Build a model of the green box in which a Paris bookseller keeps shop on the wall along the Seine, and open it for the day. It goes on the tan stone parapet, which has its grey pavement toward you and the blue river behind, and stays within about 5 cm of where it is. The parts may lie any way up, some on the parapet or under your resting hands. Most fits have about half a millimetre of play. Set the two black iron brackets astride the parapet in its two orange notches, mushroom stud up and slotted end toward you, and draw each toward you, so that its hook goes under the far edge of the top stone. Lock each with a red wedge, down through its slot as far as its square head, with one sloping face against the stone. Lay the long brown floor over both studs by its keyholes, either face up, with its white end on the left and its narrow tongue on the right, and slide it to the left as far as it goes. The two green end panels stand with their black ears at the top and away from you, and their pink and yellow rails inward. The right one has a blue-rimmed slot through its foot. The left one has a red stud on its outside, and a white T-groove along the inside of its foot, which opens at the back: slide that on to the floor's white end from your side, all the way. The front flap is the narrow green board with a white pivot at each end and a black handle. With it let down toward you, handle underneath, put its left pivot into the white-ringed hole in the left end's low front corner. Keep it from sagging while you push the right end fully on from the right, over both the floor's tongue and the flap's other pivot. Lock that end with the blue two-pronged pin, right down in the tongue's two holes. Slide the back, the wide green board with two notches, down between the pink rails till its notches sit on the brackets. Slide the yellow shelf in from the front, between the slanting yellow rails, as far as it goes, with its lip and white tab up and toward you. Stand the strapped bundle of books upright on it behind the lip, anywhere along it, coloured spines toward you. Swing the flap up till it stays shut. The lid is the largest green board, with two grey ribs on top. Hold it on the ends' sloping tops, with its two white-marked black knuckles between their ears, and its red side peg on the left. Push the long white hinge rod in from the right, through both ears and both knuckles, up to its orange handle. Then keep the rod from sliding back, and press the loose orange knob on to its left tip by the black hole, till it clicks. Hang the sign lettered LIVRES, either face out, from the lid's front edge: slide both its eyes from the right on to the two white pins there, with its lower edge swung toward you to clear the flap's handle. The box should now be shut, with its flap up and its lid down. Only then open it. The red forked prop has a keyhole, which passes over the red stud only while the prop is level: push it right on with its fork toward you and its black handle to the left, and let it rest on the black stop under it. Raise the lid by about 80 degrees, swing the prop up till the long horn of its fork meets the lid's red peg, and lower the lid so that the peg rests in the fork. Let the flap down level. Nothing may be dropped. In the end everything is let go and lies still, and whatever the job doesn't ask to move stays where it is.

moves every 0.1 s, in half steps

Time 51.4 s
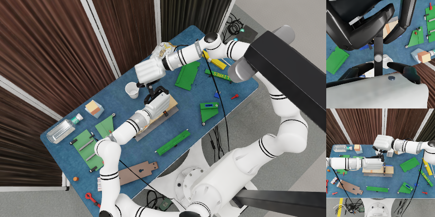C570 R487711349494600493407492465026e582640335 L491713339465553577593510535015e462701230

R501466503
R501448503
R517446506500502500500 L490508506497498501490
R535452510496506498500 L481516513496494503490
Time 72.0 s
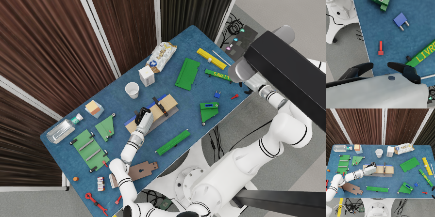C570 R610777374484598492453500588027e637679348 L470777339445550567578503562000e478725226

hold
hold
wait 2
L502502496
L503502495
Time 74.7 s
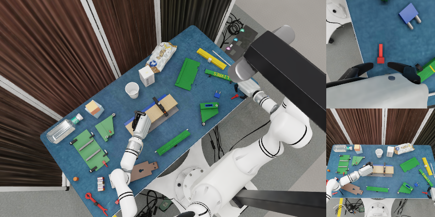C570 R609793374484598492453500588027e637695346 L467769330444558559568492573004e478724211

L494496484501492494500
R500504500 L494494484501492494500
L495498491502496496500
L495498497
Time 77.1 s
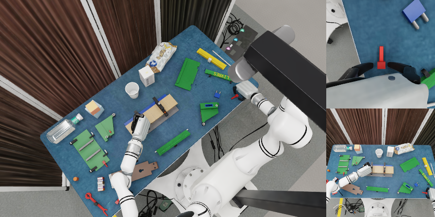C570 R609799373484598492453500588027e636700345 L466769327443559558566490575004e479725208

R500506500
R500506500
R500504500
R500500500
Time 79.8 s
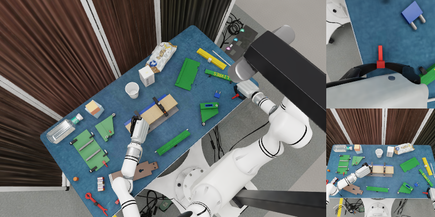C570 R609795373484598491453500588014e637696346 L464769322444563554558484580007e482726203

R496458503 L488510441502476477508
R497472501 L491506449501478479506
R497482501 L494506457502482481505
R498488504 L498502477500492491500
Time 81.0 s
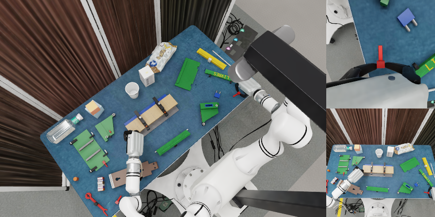C570 R608789373484598492453500588014e637691347 L461770306448574543533471590014e494728189

L502502492
hold
hold
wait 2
R492498498503496499492 L500502491500496496505
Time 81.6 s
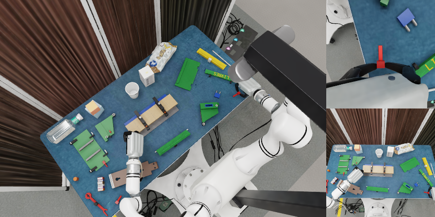C570 R608789373484598492453500588014e637691347 L461771305449575543532471590014e495728188

R482496496508492497492 L496502480499492493505
R461494488514486498492 L490506462501484485506
R447492481521480499492 L487506447501478479505
R437490479523478498492 L486508438502474477506
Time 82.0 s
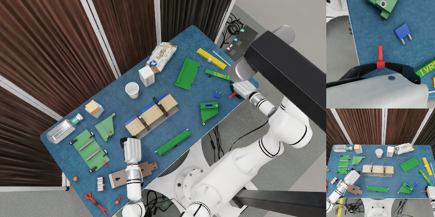C570 R600787371488599503442491581014e635697346 L459771297454581537517467593018e501727183

R437488479526478497492 L486506436503474475505
R434486480526476497492 L485508433502472472506
R433488479526474497492 L485508433502472472506
R434488480527474495492 L484508432501472474507
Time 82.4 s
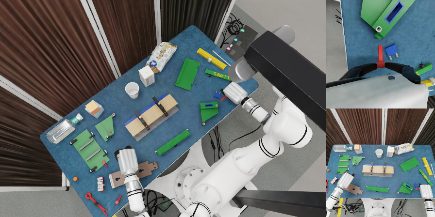C570 R587785367490597520428479566014e630706345 L456773284464588531492463593021e511725177

R433488479527476495492 L484508432501472474505
R432486481526476497492 L484508432501474474506e549488481
R433488479526474497492 L484508430501474474506e548486483
R434488480526474497492 L478506430500472478506
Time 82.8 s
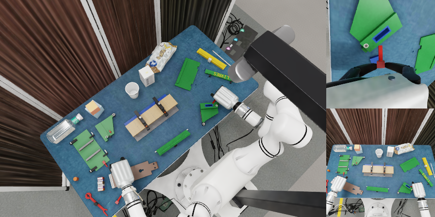C570 R575782364489593535418472549014e625712344 L454774272475593528470465589025e519722173

R434488480526474497492e480524490 L482506431500472476500
R434488480527474495492e482520491 L481508429500472476500
R434490480526476497492 L481506429501472474500
R433488479526476497492 L482506431501472474500
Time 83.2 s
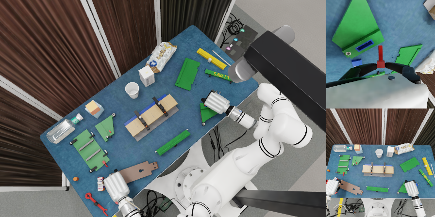C570 R560779359484584552409467524014e619716342 L451775257490596526445473579026e524716168

R433488479527474495492 L482506431500472476500e520476485
R433488479527474495492 L483506430500472476500e516476485
R433490479527474495492 L478508425497474479500
R433490477525474494492 L482508427500474476500
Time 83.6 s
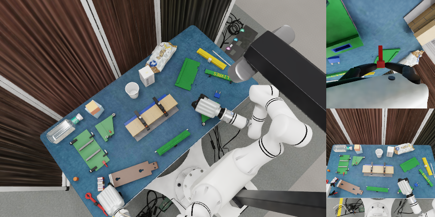C570 R547776355476573564405468501013e610717342 L448776243503596528427484566026e526710164

R435490478525474494492 L481506429501474474500
R433490479527474495492e470494503 L482506431500474476500
R433490479528474493492 L483506434500476478500
R434488480527474495492 L488504452499482484500
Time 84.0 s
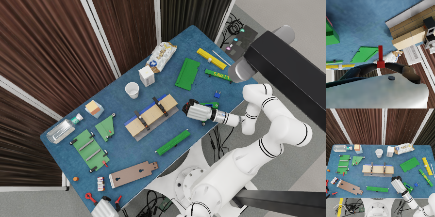C570 R535774352468562571406474480013e604716343 L446777233514594531415495553026e524703160

R433488479527474495492 L490504464498488490500
R434490480528474493492 L495502482498494495500
R433490479528474493492 L495500491
R434488480527474495492 L497500496
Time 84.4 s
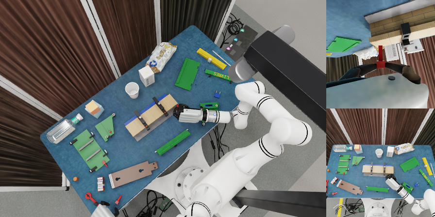C570 R520771347455548575411484456013e594713344 L444778228517594531412500548026e522700159

R440490482525476494492
R461494488516484494492
R469498492512486497492
R469500492514486498492
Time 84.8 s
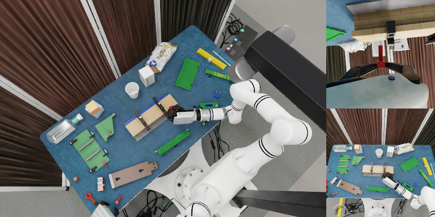C570 R511769345446539575417493444013e588710344 L444778228517594531412500548026e522700159

R469500490512488497492
R477500491508492497492
R483506494508494497492
R488512497505496498492
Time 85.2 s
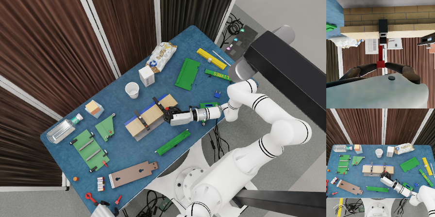C570 R507770343443535574420498440013e585709343 L444778228517594531412500548026e522700159

R488514497505496498492
R490512497504496497492
R495514497
R499516497
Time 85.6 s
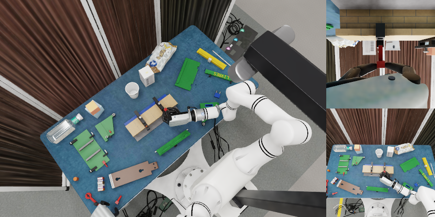C570 R505772343441534573422500438013e584710342 L444778228517594531412500548026e522700159

R501514498
R502508501
R502504501
R502504501
R502504501
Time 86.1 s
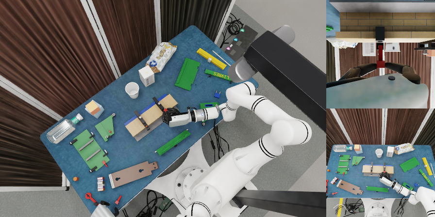C570 R505773343441534573422500438013e584711341 L444778228517594531412500548026e522700159

hold
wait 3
R500504500
R499506502
R499506502
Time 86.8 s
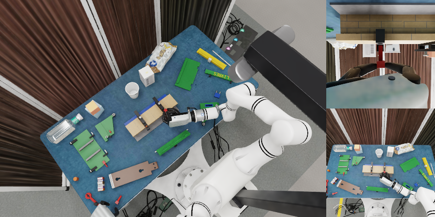C570 R505774343442535573422500438013e585712341 L444778228517594531412500548026e522700159

R500506500
R500506500
R500506500
R500506500
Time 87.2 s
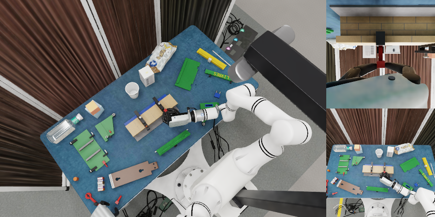C570 R505775343442535573422500438013e585713340 L444778228517594531412500548026e522700159

R501506498
R502506496
R502506496
R502506496
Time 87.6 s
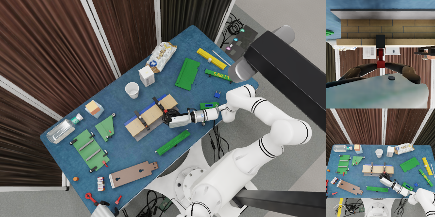C570 R506776342442535574422500438013e585714340 L444778228517594531412500548026e522700159

R504504497e513508500
R501506498e513510500
R500506500
R500508500
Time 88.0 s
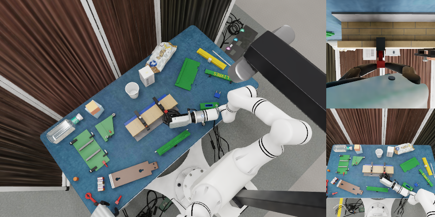C570 R506777342442534574422500438013e587715340 L444778228517594531412500548027e522700159

R498510499
R498512499
R500514500
R500514500
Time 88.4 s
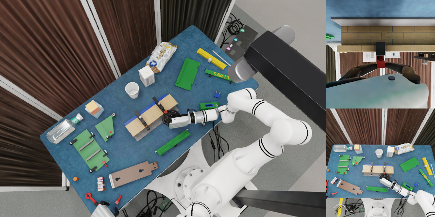C570 R506780342442535573422500438013e588718338 L444778228517594531412500548027e522700159

R500512500
R500510500
R500508500
R500508500
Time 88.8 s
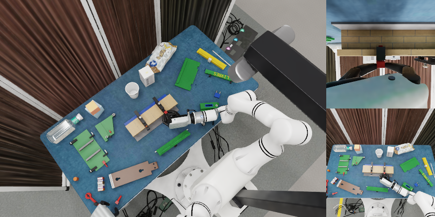C570 R506782342442535573422500438013e588720336 L444778228517594531412500548027e522700159

R500508500e512514493
R500508500e514514493
R500510500
R500510500
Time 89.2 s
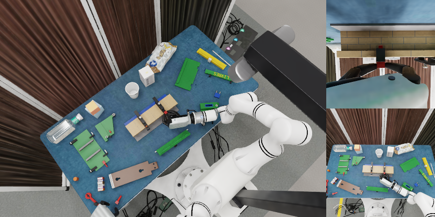C570 R506782343441534573422499438013e590722335 L444778228517594531412500548027e522700159

R500500500500500500492
hold
hold
hold
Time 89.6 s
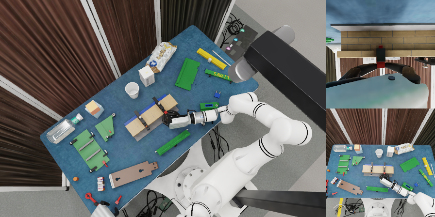C570 R506782343441534573422499438013e590722335 L444778228517594531412500548027e522700159

hold
R498502499500500500524
R500502500500500500524
R500502500500500500514
R499496502499500502506
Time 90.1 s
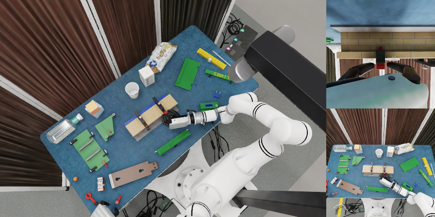C570 R506783342441534573422499438024e590722335 L444778228517594531412500548027e522700159

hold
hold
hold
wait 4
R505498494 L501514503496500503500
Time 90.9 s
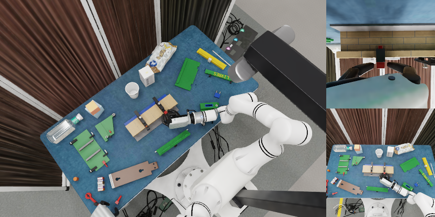C570 R506782342441534573422499438025e590722335 L444778228517594530413500549027e523701159

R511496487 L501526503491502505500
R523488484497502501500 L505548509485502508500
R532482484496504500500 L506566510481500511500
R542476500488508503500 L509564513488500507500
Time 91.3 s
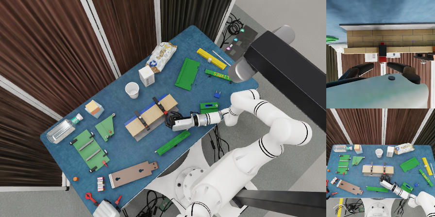C570 R511780339442535573421497439025e592720338 L444788229510598519413499550027e525709163

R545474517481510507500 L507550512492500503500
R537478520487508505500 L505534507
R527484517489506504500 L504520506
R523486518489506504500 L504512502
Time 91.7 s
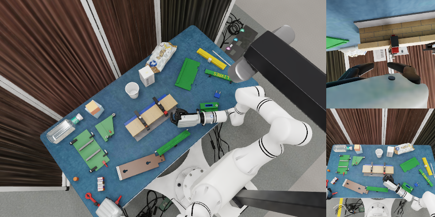C570 R517776342444540573418489443025e596718341 L445793230509598516413500550027e527715167

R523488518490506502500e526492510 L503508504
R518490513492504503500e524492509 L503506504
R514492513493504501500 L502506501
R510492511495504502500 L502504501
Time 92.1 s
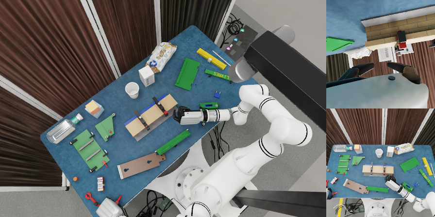C570 R521774345446544572417484447025e601716343 L445794230509598517413500550027e527715167

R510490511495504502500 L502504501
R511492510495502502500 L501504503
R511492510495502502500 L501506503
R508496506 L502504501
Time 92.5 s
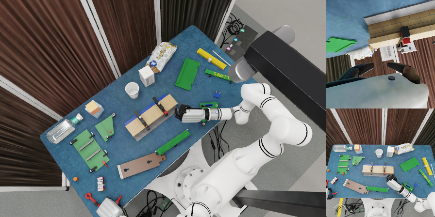C570 R523773347447546571416481449025e602716343 L445795230509598517413500550027e527716168

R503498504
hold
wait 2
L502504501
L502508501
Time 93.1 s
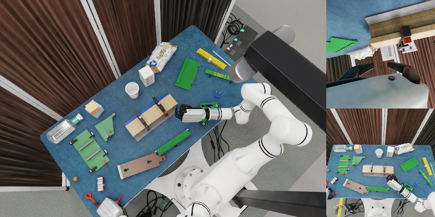C570 R523772347447546571416481449025e602715344 L445795230509598517413500550027e528716168

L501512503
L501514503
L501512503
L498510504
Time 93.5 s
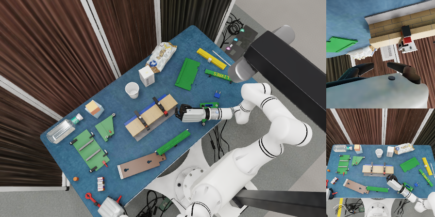C570 R523772347447546571416481449025e602715344 L446798231510598516413500550027e528718170

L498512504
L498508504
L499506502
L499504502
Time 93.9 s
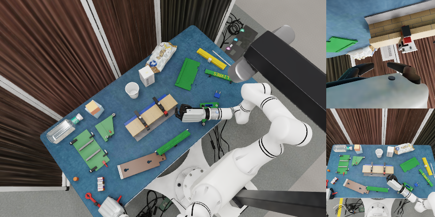C570 R523772347447546571416481449025e602715344 L446800231510598517413500550027e529719171

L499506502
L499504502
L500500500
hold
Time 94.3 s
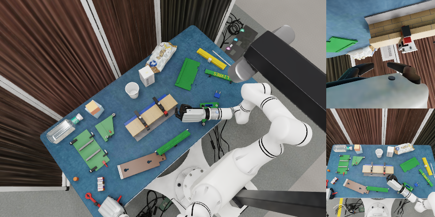C570 R523772347447546571416481449025e602715344 L446800231509598517413500550027e529720171

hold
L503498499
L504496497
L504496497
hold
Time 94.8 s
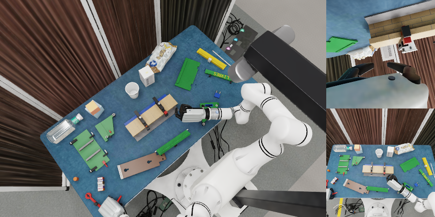C570 R523772347447546571416481449025e602715344 L446800231509598516414500550027e529719171

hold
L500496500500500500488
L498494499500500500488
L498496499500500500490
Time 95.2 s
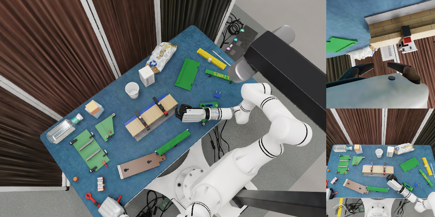C570 R523772347447546571416481449025e602715344 L446799231509598516414500550020e529719171

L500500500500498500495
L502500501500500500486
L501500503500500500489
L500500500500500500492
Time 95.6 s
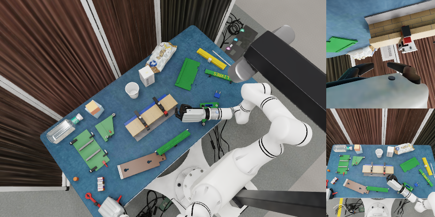C570 R523772347447546571416481449025e602715344 L446799231509598516413500550014e529719171

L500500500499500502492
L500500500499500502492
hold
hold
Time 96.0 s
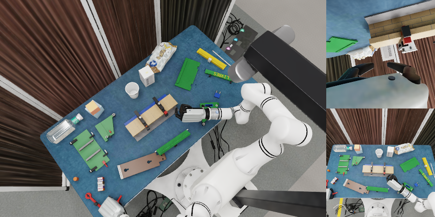C570 R523772347447546571416481449026e602715344 L446799231509598516413500550014e529719171

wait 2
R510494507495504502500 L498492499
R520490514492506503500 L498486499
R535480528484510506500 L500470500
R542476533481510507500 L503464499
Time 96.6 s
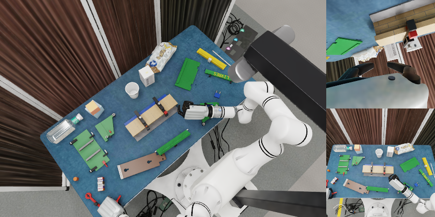C570 R527771350448550569415476454026e605714345 L446796231508598516413499550014e529718169

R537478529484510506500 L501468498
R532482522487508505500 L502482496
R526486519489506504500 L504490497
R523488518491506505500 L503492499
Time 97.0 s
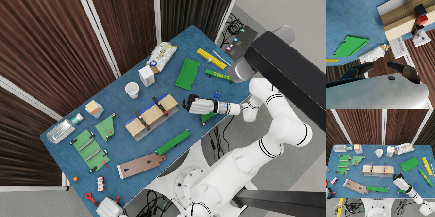C570 R533767355450555567413469461026e609711347 L446791231508598516413499550014e528714167

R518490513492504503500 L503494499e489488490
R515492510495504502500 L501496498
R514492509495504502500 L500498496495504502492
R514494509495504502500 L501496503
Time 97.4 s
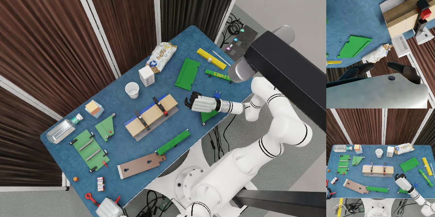C570 R536765357451558565413465466026e611710347 L446790230509598516413499549014e527712165

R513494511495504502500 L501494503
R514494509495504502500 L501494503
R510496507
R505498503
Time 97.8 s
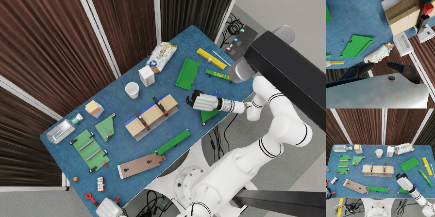C570 R538764359452559565412464468026e613709348 L446789231509598516413499550014e527712165

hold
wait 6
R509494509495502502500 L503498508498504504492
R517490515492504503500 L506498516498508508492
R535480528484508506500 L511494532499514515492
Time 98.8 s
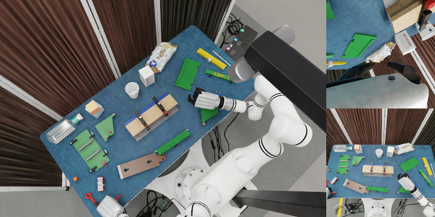C570 R541762361452562563412461472026e615708348 L447788234505599515416497554014e528713166

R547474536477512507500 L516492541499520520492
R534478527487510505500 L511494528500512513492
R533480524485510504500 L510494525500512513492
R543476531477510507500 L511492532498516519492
